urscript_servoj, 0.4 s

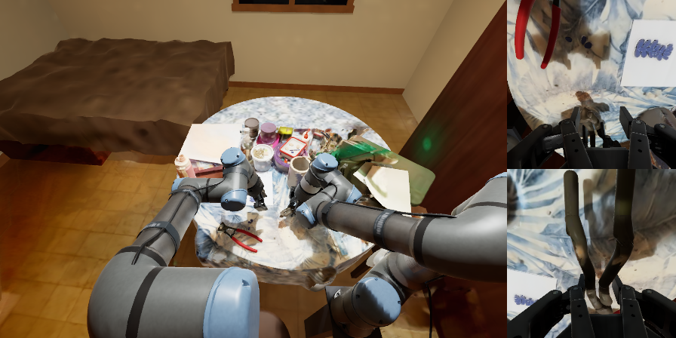R joints -53 -89 -135 -40 105 111, 360 -80 74, -7 27 -96, -96 -27 0, 38. L joints -90 -79 -132 -58 70 -93, 361 42 136, 3 -36 -93, 100 4 2, 55. Camera -125 64 937, 64 3 -77, 3 -100 -2
servoj([-0.9321, -1.5479, -2.3512, -0.7063, 1.8286, 1.9344]) # right
rq_move(143) # right
servoj([-1.5734, -1.3706, -2.3053, -1.0081, 1.2134, -1.6247]) # left
rq_move(94) # left

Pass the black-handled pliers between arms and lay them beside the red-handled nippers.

servoj([-0.8927, -1.5652, -2.3320, -0.6876, 1.8142, 2.0511]) # right
rq_move(254) # right
servoj([-1.5628, -1.3819, -2.3092, -0.9875, 1.1891, -1.6422]) # left
rq_move(95) # left
